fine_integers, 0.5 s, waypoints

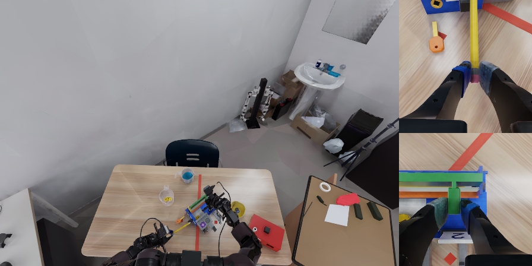R 389 -52 118, 46 40 -79, 66 -75 1, 12. L 201 142 70, 45 -69 -57, -84 -55 0, 8. Camera -66 -15 1238, 67 3 -74, 5 -100 1
38912,-5198,11829,-25980,-9835,-8912,1197,20133,14194,6981,21505,-11644,11310,818

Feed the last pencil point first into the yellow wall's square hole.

38911,-5196,11794,-26024,-9743,-8917,0,24780,14840,9400,22644,-10307,11807,0
